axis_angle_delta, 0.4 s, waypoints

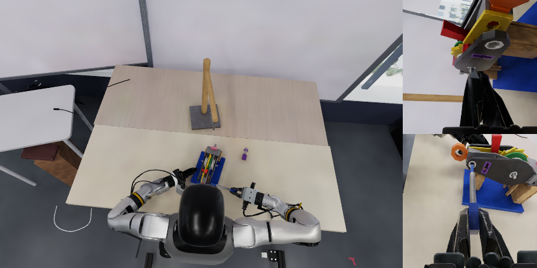R 184 -126 86, 34 83 -45, 93 -24 26, 10. L 263 37 86, 54 -84 -8, -18 -2 -98, 0. Camera -91 8 1041, 49 1 -87, 7 -100 2

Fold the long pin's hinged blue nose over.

right position: 0.0 0.0 -0.2; rotation: -0.41 0.71 0.56 0.7; gripper: 0.0
left position: 0.0 0.0 0.1; rotation: -0.56 -0.78 -0.30 0.1
